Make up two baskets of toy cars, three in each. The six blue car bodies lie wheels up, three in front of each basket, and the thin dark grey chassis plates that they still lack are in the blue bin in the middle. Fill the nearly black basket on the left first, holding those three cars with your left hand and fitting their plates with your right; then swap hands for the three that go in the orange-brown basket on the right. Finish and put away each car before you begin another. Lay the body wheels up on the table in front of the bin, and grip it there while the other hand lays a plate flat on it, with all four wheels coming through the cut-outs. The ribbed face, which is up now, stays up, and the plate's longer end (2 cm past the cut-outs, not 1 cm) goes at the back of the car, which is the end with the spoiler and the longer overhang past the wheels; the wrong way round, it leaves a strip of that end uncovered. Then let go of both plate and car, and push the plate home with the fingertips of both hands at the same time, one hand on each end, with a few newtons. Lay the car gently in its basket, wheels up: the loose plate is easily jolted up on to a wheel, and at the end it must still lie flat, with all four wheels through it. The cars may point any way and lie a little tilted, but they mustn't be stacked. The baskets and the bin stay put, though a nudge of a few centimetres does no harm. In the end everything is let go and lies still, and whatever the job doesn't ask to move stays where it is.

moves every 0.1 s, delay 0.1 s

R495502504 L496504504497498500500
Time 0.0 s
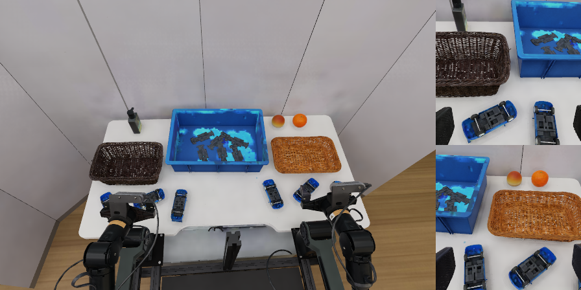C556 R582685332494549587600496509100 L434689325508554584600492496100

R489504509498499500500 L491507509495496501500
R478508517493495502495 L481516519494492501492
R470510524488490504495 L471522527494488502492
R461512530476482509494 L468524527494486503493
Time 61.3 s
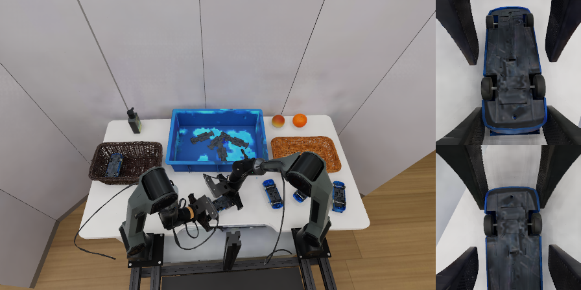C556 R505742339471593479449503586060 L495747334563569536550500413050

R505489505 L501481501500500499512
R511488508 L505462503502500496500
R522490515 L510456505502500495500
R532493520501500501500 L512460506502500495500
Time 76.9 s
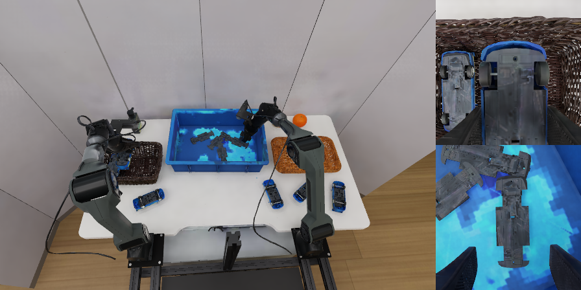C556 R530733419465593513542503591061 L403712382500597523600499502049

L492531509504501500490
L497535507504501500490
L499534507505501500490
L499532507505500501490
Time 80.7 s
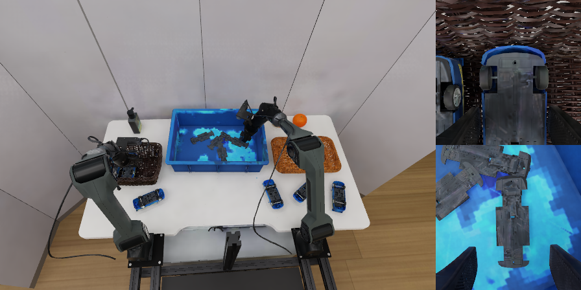C556 R530733419465593513542503591061 L400741383500596528600500501057

hold
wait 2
L500492499
L500483498
L504463492499506501500
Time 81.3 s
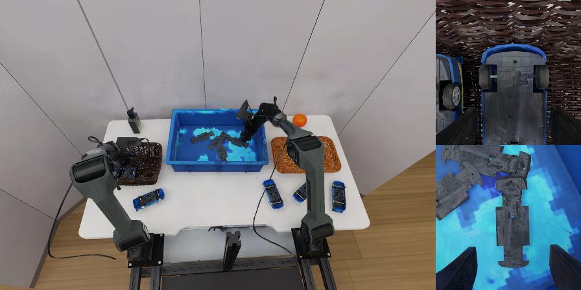C556 R530733419465593513542503591061 L400740383500596527600499502059

L507443488499512503500
L513438473499523506500
L520442460498532508500
L526456446497538509506
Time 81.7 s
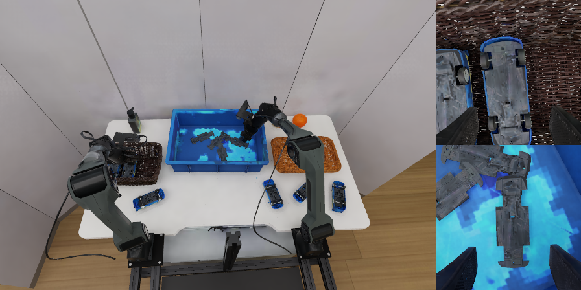C556 R530733419465593513542503591061 L402725378501597526599503488059

L529469436497540509506
L530488432498540510505
L531501431499540510500
L530519439501539510500
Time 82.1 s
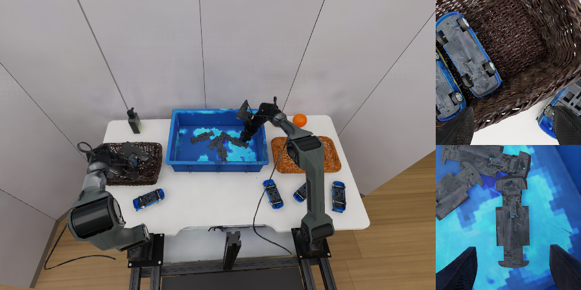C556 R530733419465593513542503591061 L412715358502597524585511448066

L529530446502538509500
L525535463503533508500
L520534479505529507500
L514524492505520505500
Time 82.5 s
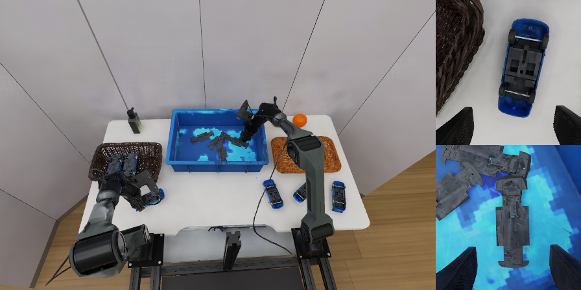C556 R530733419465593513542503591061 L423726340503598522556517419066

L509516499505514503500
L506506502504507501500
L504502503503503500500
L503500502
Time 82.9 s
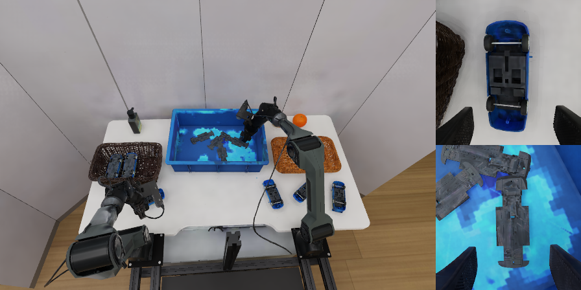C556 R530733419465593513542503591061 L425731339502597525542522412066

L502500501
L502500501
L502500501
L502499501
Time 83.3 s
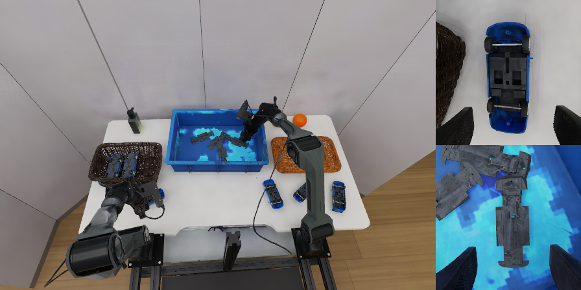C556 R530733419465593513542503591061 L425731339503596526542523412066

hold
hold
hold
hold
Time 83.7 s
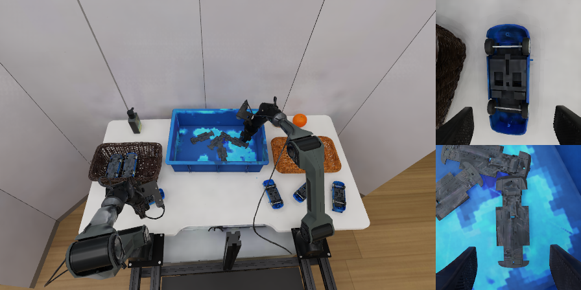C556 R530733419465593513542503591061 L426731339503596526542523412066

R498505501 L501503501502501501500
R496510503 L502506503504501502500
R491522506 L504515507506500502500
R486532510 L505522511508500502500
R484534511 L503526514507499503500
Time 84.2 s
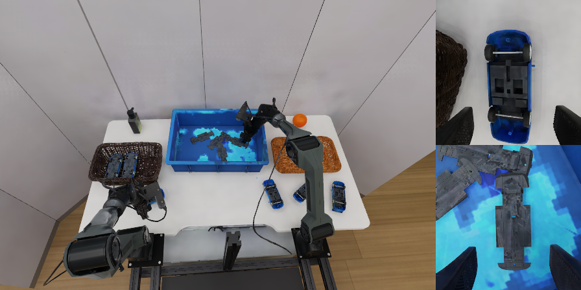C556 R530737419466593512542504591061 L427734340502595531540528413066

R484532510 L501527514506499503500
R487525509 L500523513504498502500
R489520508 L499519511503499502500
R492513507 L499513507
